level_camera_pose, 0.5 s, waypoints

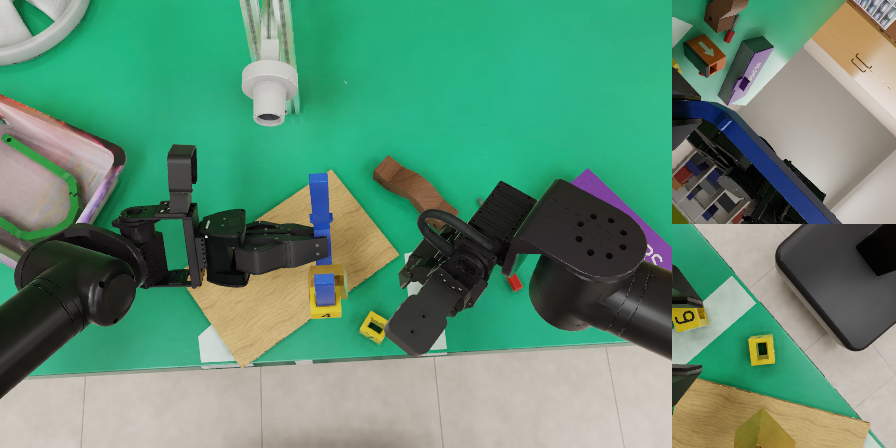R 115 859 208, -18 98 -5, -78 -11 62, 46. L -22 818 259, 100 0 6, 4 -70 -71, 12. Camera 978, 0 94 33, 100 0 0
R529715302482598495422489562046 L494705315600500506504430429012

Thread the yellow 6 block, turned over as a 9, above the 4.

R533723304496600502412496546047 L494705315600500506504430429000
